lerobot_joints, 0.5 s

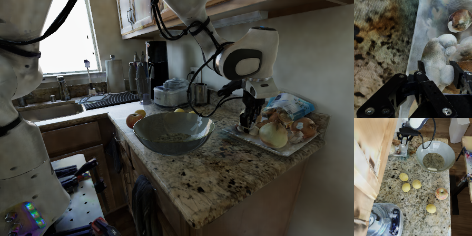R joints -25 33 13 -104 8 146 59, 681 -130 66, 20 14 -97, 96 16 22, 40. Camera 112 -474 348, 52 77 -36, 82 -57 -3
{"j1.pos": -24.8, "j2.pos": 32.5, "j3.pos": 12.9, "j4.pos": -104.4, "j5.pos": 8.1, "j6.pos": 146.3, "j7.pos": 58.8, "grip.pos": 45}

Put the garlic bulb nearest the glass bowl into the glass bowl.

{"j1.pos": -24.8, "j2.pos": 30.0, "j3.pos": 12.8, "j4.pos": -105.0, "j5.pos": 8.4, "j6.pos": 144.1, "j7.pos": 59.0, "grip.pos": 0}
